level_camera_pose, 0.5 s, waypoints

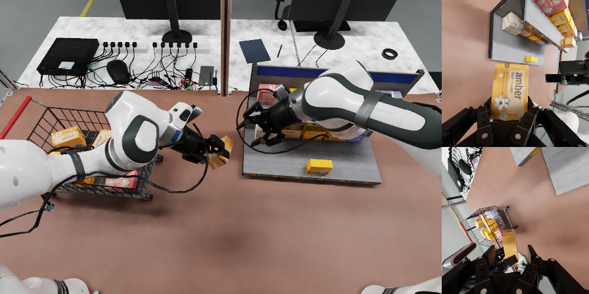R 80 639 449, -70 72 -2, 65 61 -45, 68. L -3 689 395, 70 72 -1, 72 -70 0, 63. Camera 1011, 0 84 54, 100 0 0
R520660362430572498565561455068 L499672349570572499572430500063

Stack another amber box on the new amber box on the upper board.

R518661362430571500565564458068 L502674351570571499571430502023
